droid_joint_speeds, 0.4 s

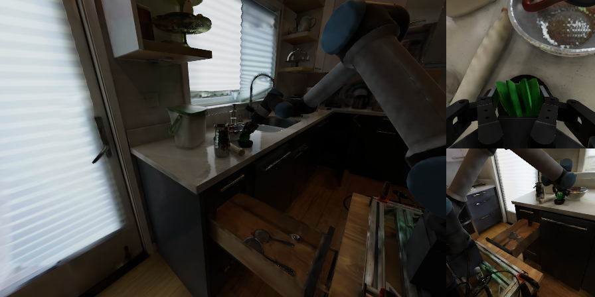R joints -213 -45 83 -145 -60 -33, 780 -205 64, 48 28 -83, 14 -96 -24, 50. Camera 231 582 351, 63 -69 -36, -74 -67 -2

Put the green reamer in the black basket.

[0.00, 0.06, 0.01, -0.07, 0.00, 0.00, 0.64]
